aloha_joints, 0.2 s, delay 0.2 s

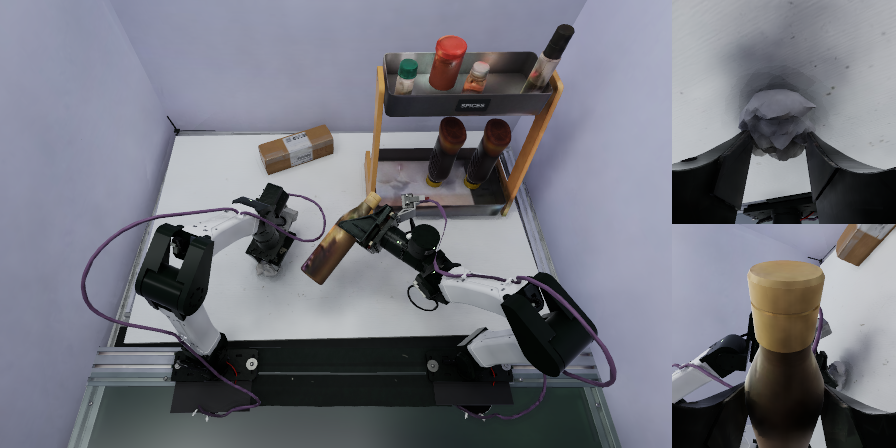R joints 36 79 26 51 -15 70, 277 -11 198, 65 76 -2, 24 -23 -94, 58. L joints -23 99 60 -43 1 3, 266 197 22, 14 -6 -99, -41 -91 0, 49. Camera -161 19 949, 51 0 -86, 0 -100 0
[-0.408, 1.729, 1.042, -0.751, 0.022, 0.049, 0.52, 0.620, 1.375, 0.458, 0.890, -0.266, 1.229, 0.61]

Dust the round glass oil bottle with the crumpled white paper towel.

[-0.409, 1.690, 1.103, -0.848, 0.023, 0.049, 0.06, 0.624, 1.416, 0.474, 0.912, -0.262, 1.223, 0.20]
